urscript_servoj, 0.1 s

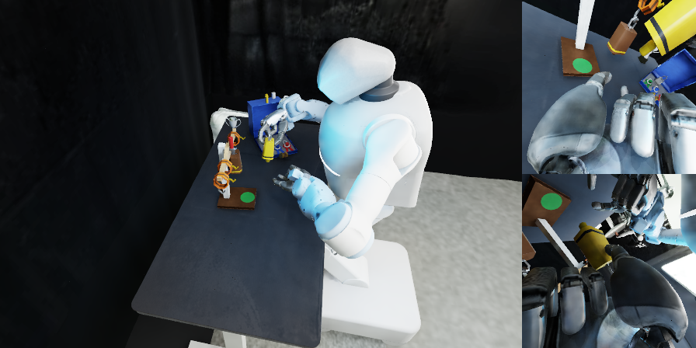R joints 5 -32 85 125 -110 31 -1, 367 -69 232, 4 79 -61, -100 -3 -10, 36, tips -55 -71 199, -53 -116 200, -27 -76 98, -7 -80 92, 11 -87 83. L joints 66 -56 -16 122 107 2 1, 326 7 114, 88 -48 -9, -48 -84 -26, 33, tips -49 75 197, -48 117 197, -22 76 100, -3 78 94, 16 85 83. Camera 309 932 973, 7 -74 -67, -100 -10 0
servoj([0.0849, -0.5622, 1.4759, 2.1841, -1.9212, 0.5490, -0.0189]) # right
rq_move(160) # right
set_thumb([-0.055, -0.071, 0.199]) # right
set_index([-0.053, -0.116, 0.200]) # right
set_middle([-0.027, -0.076, 0.098]) # right
set_ring([-0.007, -0.080, 0.092]) # right
set_little([0.011, -0.087, 0.083]) # right
servoj([1.1469, -0.9740, -0.2751, 2.1316, 1.8637, 0.0329, 0.0236]) # left
rq_move(168) # left
set_thumb([-0.049, 0.075, 0.197]) # left
set_index([-0.048, 0.117, 0.197]) # left
set_middle([-0.022, 0.076, 0.100]) # left
set_ring([-0.003, 0.078, 0.094]) # left
set_little([0.016, 0.085, 0.083]) # left

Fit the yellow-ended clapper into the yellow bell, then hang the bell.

rq_move(255) # right
set_index([-0.052, -0.116, 0.200]) # right
servoj([1.0083, -0.9270, -0.1796, 2.0632, 1.7430, 0.1727, -0.0070]) # left
rq_move(159) # left
set_index([-0.048, 0.116, 0.197]) # left
